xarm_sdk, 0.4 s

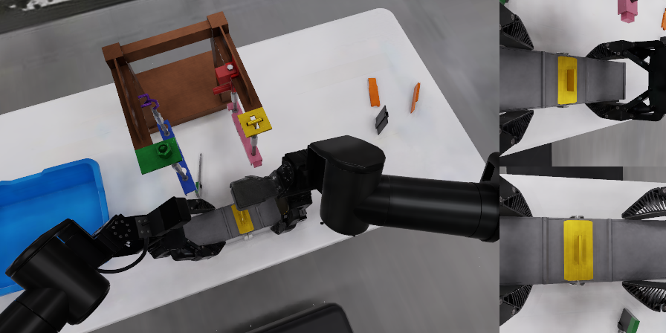R 389 -87 32, 1 25 -97, 100 -1 0, 72. L 389 39 54, 0 -70 -71, -100 0 0, 72. Camera 227 17 817, 33 -11 -94, -32 -95 0
right.set_servo_cartesian([388.7, -86.5, 32.2, 179.8, -14.2, 89.5])
right.set_gripper_position(588)
left.set_servo_cartesian([389.4, 38.6, 53.6, -179.7, -44.4, -90.2])
left.set_gripper_position(587)

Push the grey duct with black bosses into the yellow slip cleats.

right.set_servo_cartesian([389.0, -85.5, 32.2, 179.6, -14.5, 89.9])
right.set_gripper_position(301)
left.set_servo_cartesian([388.5, 37.7, 53.6, -179.7, -44.9, -90.3])
left.set_gripper_position(776)
